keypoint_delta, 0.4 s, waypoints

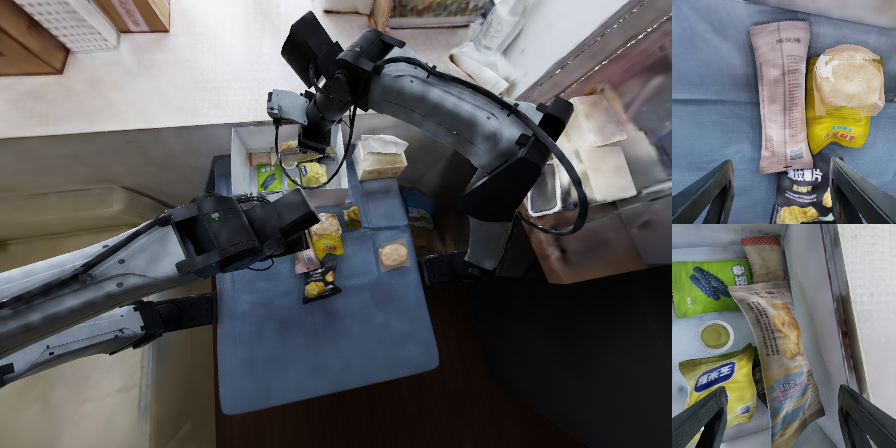R -55 419 313, -44 88 19, 4 -19 98, 74. L -84 456 55, 12 99 10, 96 -14 25, 63. Camera 569, 6 98 21, 100 -6 0

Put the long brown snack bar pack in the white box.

R519484491481495475500495524 L503498500497500502506500504
